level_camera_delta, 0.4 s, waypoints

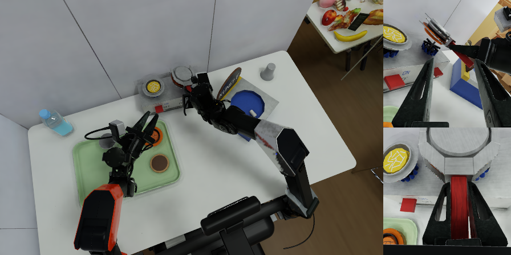R -8 753 436, -43 48 76, 90 25 35, 16. L -135 715 313, 47 -9 88, 71 -56 -43, 42. Camera 903, 0 93 36, 100 0 0

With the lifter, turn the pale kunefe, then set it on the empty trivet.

R483453488491505561484 L538465503477497451499
